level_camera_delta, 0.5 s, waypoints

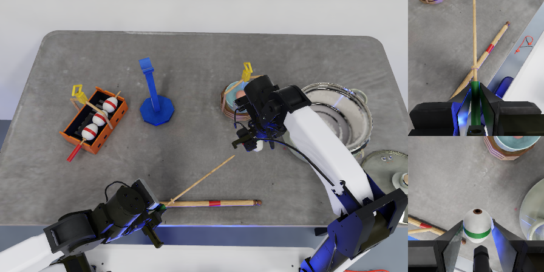R 153 695 339, -5 99 14, 89 -2 46, 41. L -96 720 158, 50 78 37, 60 0 -80, 13. Camera 852, 2 89 45, 100 -2 0

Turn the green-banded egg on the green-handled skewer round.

R498500499501456488459 L500501500500500500487
